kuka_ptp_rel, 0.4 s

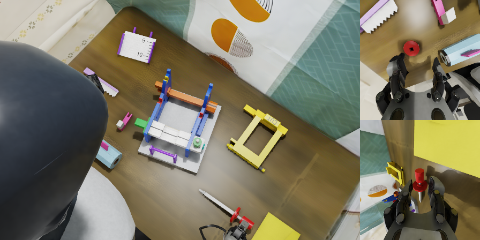R joints -106 -13 42 -129 58 -11 -60, 249 -325 50, 73 -15 -67, -68 -8 -73, 40. L joints 37 -13 -2 -125 18 21 -43, 264 260 65, 19 -17 -97, -49 -87 6, 65. Camera 113 -203 1105, 28 19 -94, 55 -83 0

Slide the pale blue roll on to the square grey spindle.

R: PTP_REL {A1 0.01, A2 -0.08, A3 -0.02, A4 0.01, A5 -0.05, A6 0.04, A7 -0.03}
R: GRIP(38.9)
L: PTP_REL {A1 -3.76, A2 -1.48, A3 -0.06, A4 -0.44, A5 3.49, A6 -14.56, A7 -6.68}
L: GRIP(78.7)
